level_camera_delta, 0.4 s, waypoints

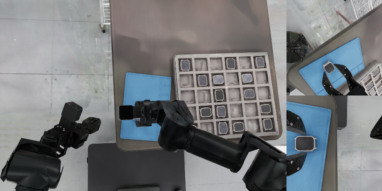R 115 979 41, -21 98 -1, -7 0 100, 44. L -39 927 12, 51 81 29, 78 -30 -54, 0. Camera 843, 14 98 12, 99 -14 0

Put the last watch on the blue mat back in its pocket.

R500496498500501500484 L500500500
